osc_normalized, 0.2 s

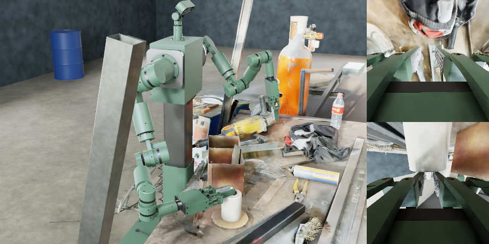R 455 -545 132, 67 74 0, -74 67 0, 18. L 536 220 191, 18 9 -98, 47 -88 0, 32. Base. Camera 718 -1845 892, -31 89 -34, 95 33 0

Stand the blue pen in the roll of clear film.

[0.000, -0.002, 0.004, -0.004, -0.004, -0.001, -0.38, 0.000, 0.000, 0.000, 0.000, 0.000, 0.000, 0.25, 0.000, 0.000, 0.000]
